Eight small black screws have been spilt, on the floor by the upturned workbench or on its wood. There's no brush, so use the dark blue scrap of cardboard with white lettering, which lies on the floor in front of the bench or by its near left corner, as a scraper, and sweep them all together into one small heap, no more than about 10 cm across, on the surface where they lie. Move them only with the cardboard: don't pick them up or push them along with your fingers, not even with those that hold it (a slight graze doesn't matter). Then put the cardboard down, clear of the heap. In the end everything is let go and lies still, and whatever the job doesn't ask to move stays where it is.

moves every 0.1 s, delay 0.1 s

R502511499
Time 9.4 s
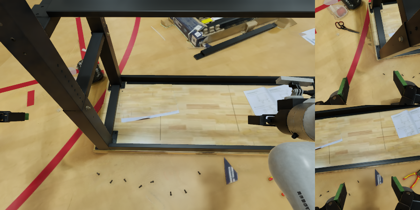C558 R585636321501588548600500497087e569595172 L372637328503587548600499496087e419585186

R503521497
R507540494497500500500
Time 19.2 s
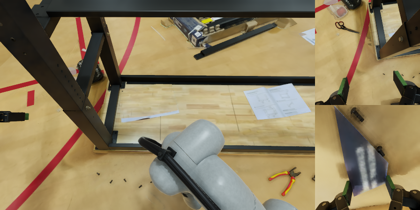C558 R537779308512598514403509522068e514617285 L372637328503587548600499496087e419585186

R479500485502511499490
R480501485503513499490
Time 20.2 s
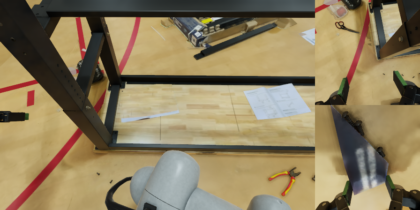C558 R516779297525596514430509571067e500614257 L372637328503587548600499496087e419585186

R476500501503512496490
R475501503503511496490
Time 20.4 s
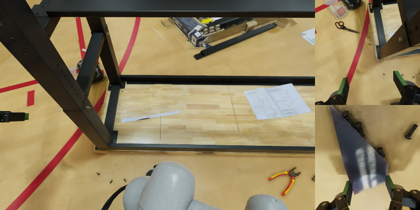C558 R511778297529595513437509577067e498614250 L372637328503587548600499496087e419585186

R475501504503510497490
R476501506503509496490
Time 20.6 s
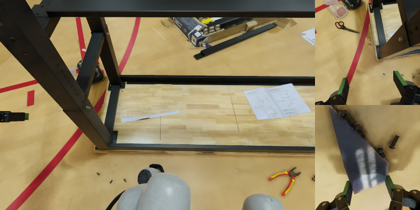C558 R506778297532594512443509581067e496615245 L372637328503587548600499496087e419585186

R475500507502508496490
R480501506502506497490e496507493
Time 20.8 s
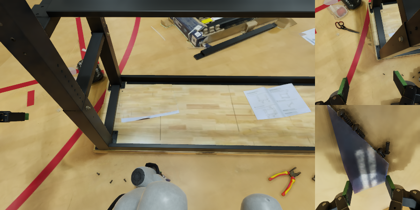C558 R501778298535593512448509585068e495617241 L372637328503587548600499496087e419585186

R485501506501504498490e498505499
R498499503
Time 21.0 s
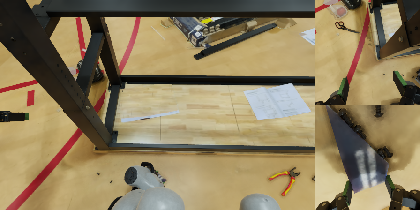C558 R498778299537592511451509586067e494618240 L372637328503587548600499496087e419585186

R502497501
R506489497
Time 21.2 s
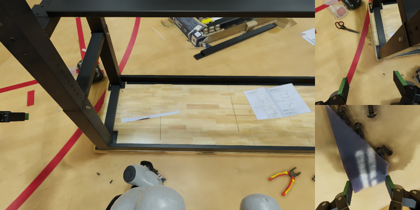C558 R499778299537592511451510587067e495617241 L372637328503587548600499496087e419585186

R507482497
R496485498501505500490
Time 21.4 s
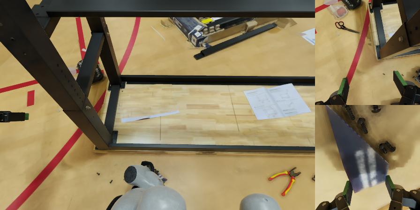C558 R500775299537592511451509587067e496615240 L372637328503587548600499496087e419585186

R486493499501510500490
R470499499500521499490
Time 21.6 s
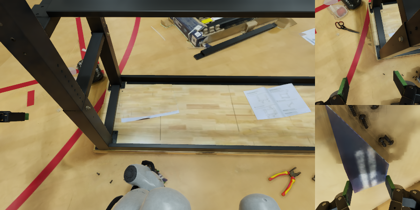C558 R497773298537592509458509590067e496613239 L372637328503587548600499496087e419585186

R463498498500529499490
R456495498499536499490
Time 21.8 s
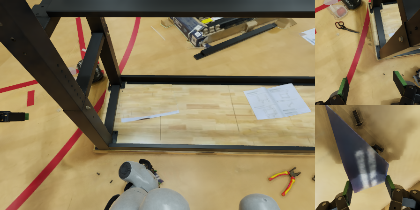C558 R492772297538592503472508596067e496614239 L372637328503587548600499496087e419585186

R457496496500540499490e498509520
R458497496499541499490e499508524
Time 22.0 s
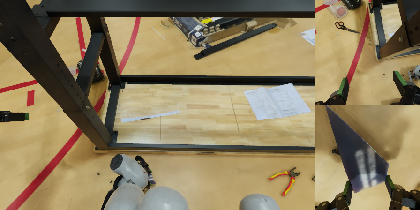C558 R481771296537592489508508599067e495616243 L372637328503587548600499496087e419585186

R458497495499541500490
R460497494500541500490
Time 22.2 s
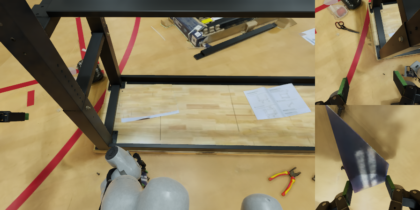C558 R472770295532592477539509592067e495617247 L372637328503587548600499496087e419585186

R461498493500541499490
R462499494500541499490
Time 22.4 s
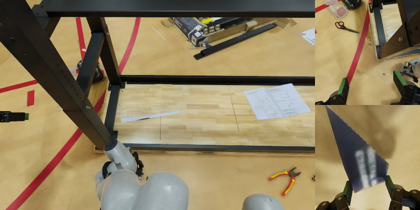C558 R464769293524592469565509576067e495619250 L372637328503587548600499496087e419585186

R462499497499542500490
R462499498500542500490e503501515
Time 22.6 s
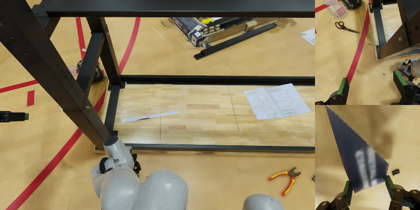C558 R456768293513592463585509551067e495620252 L372637328503587548600499496087e419585186

R462500497500541500490e503499512
R462500499500541500490
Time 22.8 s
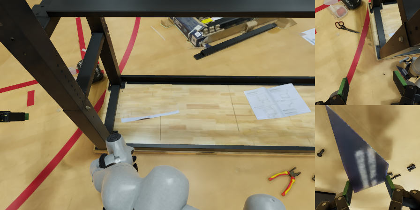C558 R448768293501592461597509523067e496620254 L372637328503587548600499496087e419585186

R463501501500541500490
R461503502500541500490
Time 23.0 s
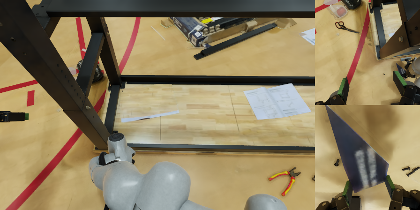C558 R441768293489592462599509492067e496620255 L372637328503587548600499496087e419585186

R460504503501541500490
R460505506501541500490
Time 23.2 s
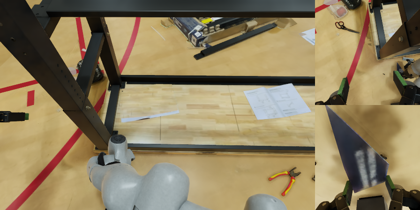C558 R433768294478592467592509461067e495621254 L372637328503587548600499496087e419585186

R458505508500541500490e495512496
R451507510500537500490e493521497
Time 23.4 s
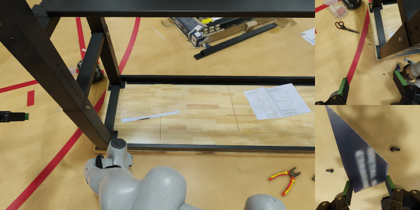C558 R424769296469592476576509435067e494623252 L372637328503587548600499496087e419585186

R446508513500533500490
R440508512500518500490
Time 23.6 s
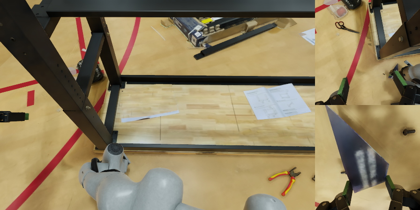C558 R413770299463592484557508418067e493628251 L372637328503587548600499496087e419585186

R438508509501505499490
R440506508
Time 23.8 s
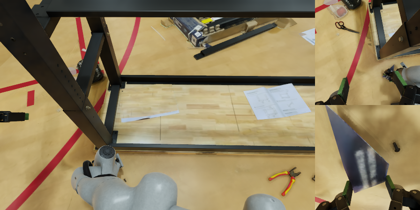C558 R401771300463592486554509416067e491637251 L372637328503587548600499496087e419585186

R444505507
R459504503
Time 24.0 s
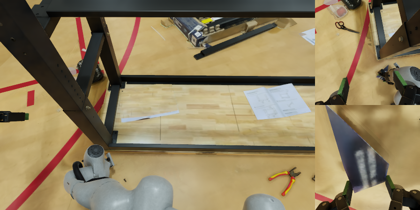C558 R389772301463592486553509416067e490647251 L372637328503587548600499496087e419585186

R471503502
R488502502
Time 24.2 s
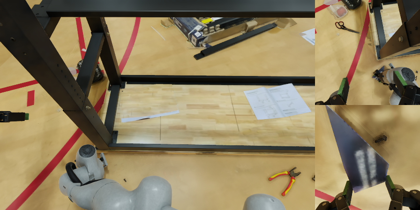C558 R383773302463592486553509416067e491654253 L372637328503587548600499496087e419585186

R496501501
hold
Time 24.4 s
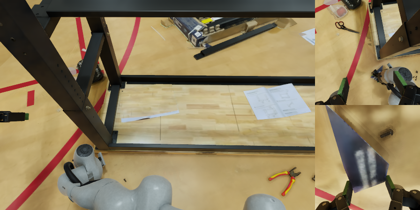C558 R382773302463592486553509416067e491656253 L372637328503587548600499496087e419585186

hold
hold
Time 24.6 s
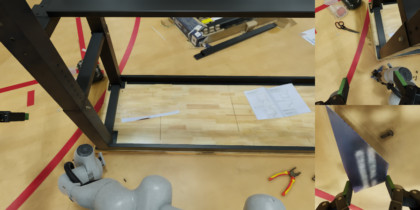C558 R382773302463592486554509416067e491656253 L372637328503587548600499496087e419585186

R499502491499497501490
R497503483499493502490
R496504481499493502490
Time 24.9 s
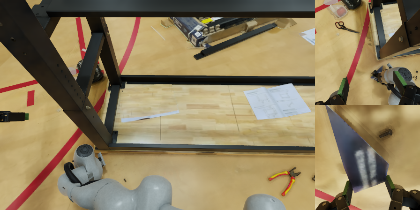C558 R382774299463591483558509419067e491656253 L372637328503587548600499496087e419585186

R497503484499494502490
R499508491499496501490
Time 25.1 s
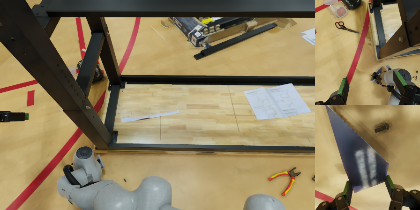C558 R381774295463591482561509421067e491656253 L372637328503587548600499496087e419585186

R500513497
R499513501
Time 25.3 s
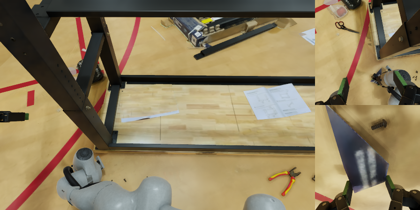C558 R381777294463591481562509422067e491658253 L372637328503587548600499496087e419585186

R498508500
R506503498499501501490
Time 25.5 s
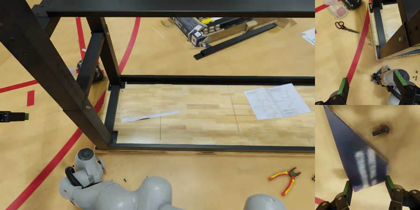C558 R381778295463591481562509422067e491660253 L372637328503587548600499496087e419585186

R515502496
R525501493499501501490
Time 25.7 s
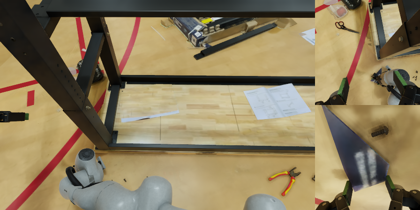C558 R383779294462590480561509421067e491657253 L372637328503587548600499496087e419585186

R530499491499501501490e498462501
R531499490e500463504
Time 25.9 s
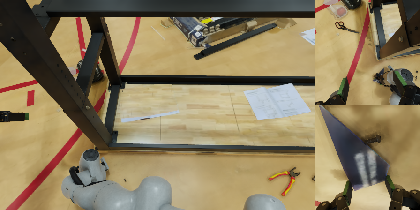C558 R389779292461590480561508421067e490651252 L372637328503587548600499496087e419585186

R531499492
R531500493
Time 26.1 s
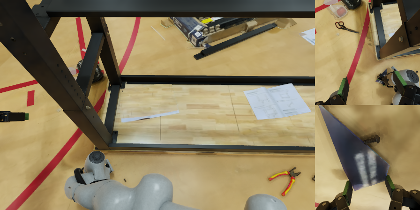C558 R396779291461590480561508421067e491644253 L372637328503587548600499496087e419585186

R531500491
R530499490
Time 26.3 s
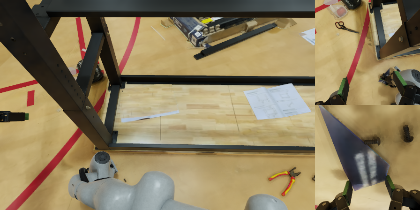C558 R402779289461590480561508421067e491639253 L372637328503587548600499496087e419585186

R530499491500501501490
R530499491
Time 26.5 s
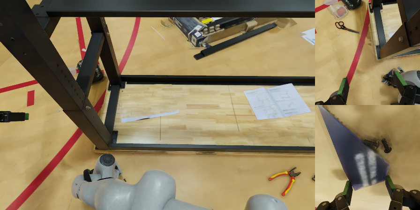C558 R408779287461590480560508421067e492635254 L372637328503587548600499496087e419585186

R531499490500499501490
R531498490
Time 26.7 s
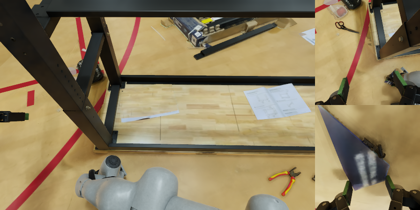C558 R414779285461590480561509421067e493631255 L372637328503587548600499496087e419585186

R531498491
R531499491499499501490e509484514
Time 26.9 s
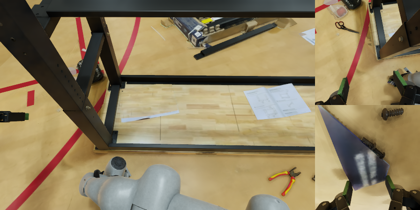C558 R421779283461590479561509421067e494627256 L372637328503587548600499496087e419585186

R531499491499498501490e509485514
R531499492500497501490
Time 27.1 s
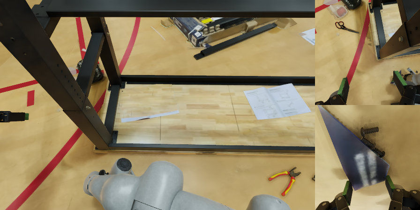C558 R427779281461589478562508422067e496624259 L372637328503587548600499496087e419585186

R532499491500496501490
R532499488500495500490
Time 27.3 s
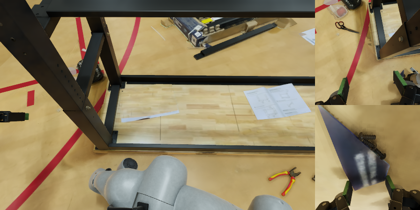C558 R434779279461589477564509424067e497622260 L372637328503587548600499496087e419585186

R533499489500494500490
R534498490499491501490
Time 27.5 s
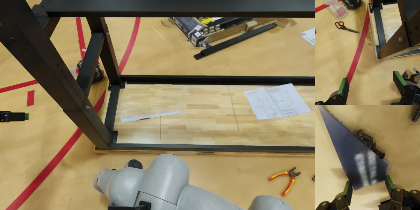C558 R441779277463590476568508427067e499619261 L372637328503587548600499496087e419585186

R536498489499489501490
R537498491499486501490
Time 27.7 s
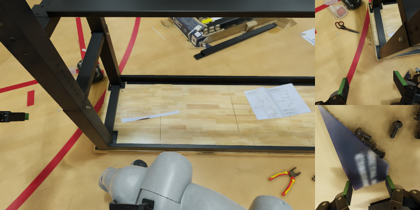C558 R448779274464589472574508433067e500617262 L372637328503587548600499496087e419585186

R536498491499483501490
R529499493499484501490
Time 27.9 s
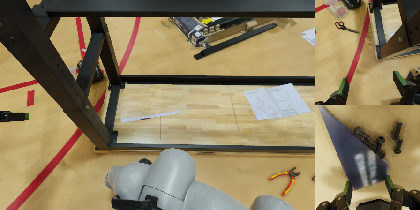C558 R456778272467589467581509443067e501615263 L372637328503587548600499496087e419585186

R524499495499486500490e506495509
R510497498499493500490e505496506
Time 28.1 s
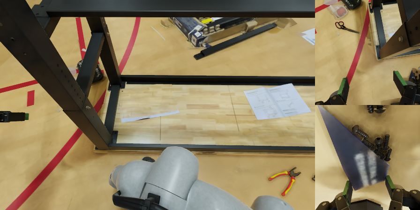C558 R461779271471589464587509452067e502614264 L372637328503587548600499496087e419585186

R499495499
R491488499
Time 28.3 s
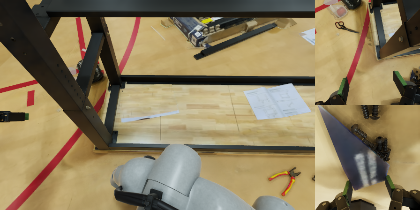C558 R461777272471588463588509452067e503613265 L372637328503587548600499496087e419585186

R491484497
R491484500501494499490
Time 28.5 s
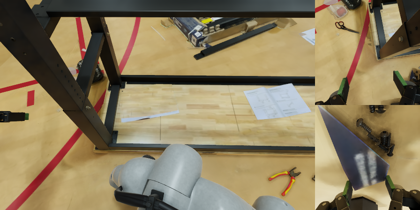C558 R459774271471588463588509453067e504611264 L372637328503587548600499496087e419585186

R492489505501489498490
R487491509501480496490
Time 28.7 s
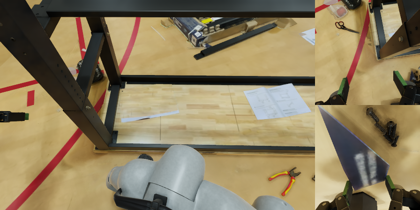C558 R458772272475589462591509460067e504609262 L372637328503587548600499496087e419585186

R481487511502472496490
R476483514504466495490
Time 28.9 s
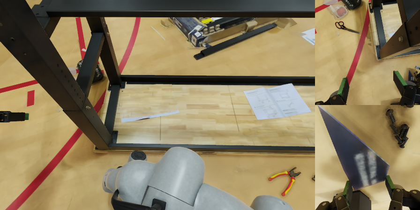C558 R455770273482589459596508474067e503609260 L372637328503587548600499496087e419585186

R476483515505463495490
R478486516505466495490
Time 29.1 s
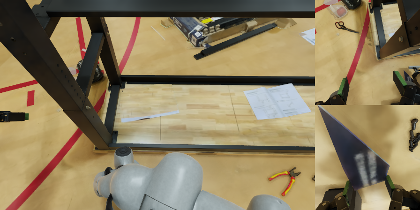C558 R449765276499592460600505508067e501610256 L372637328503587548600499496087e419585186

R481488514505470496490
R487492511504479497490
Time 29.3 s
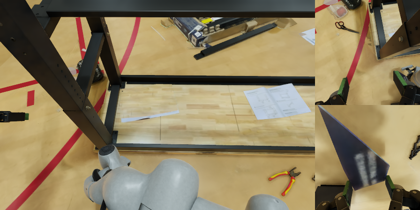C558 R445762279510593464595502531067e500611254 L372637328503587548600499496087e419585186

R490494507502487498490e498504501
R496498504501495499490e500502505
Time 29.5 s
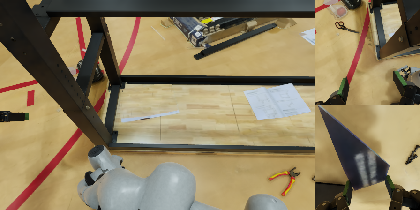C558 R443761280515593467591500541067e499612253 L372637328503587548600499496087e419585186

R498500503
hold
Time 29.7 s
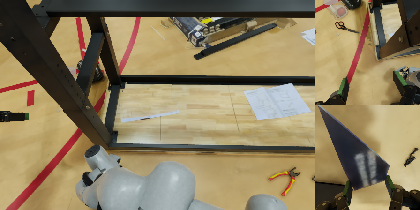C558 R442760281515593467591500541067e499613254 L372637328503587548600499496087e419585186

hold
hold
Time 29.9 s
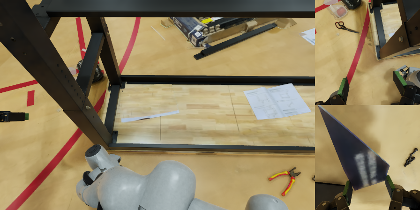C558 R442760281515593467591500541067e499613254 L372637328503587548600499496087e419585186

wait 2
R501510502
R502519505
